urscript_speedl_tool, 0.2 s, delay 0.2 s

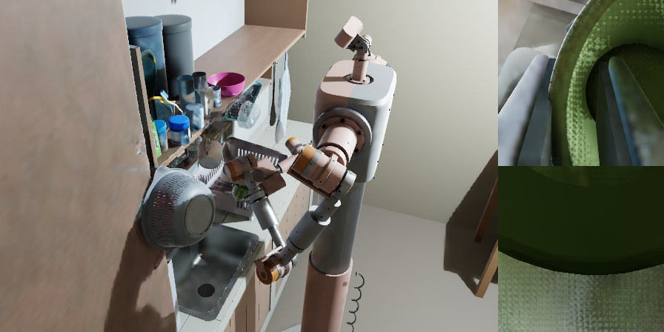R -27 1037 1348, -84 25 -48, -54 -39 75, 68. L -49 994 1334, -20 77 61, 97 26 -1, 10. Camera 1452, 0 56 83, 100 0 0

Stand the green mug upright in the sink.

speedl(in_tool([-0.003, 0.001, 0.000, -0.01, -0.01, -0.01]), a=5) # right
rq_move(82) # right
speedl(in_tool([0.007, -0.007, 0.000, 0.01, 0.01, -0.06]), a=5) # left
rq_move(255) # left
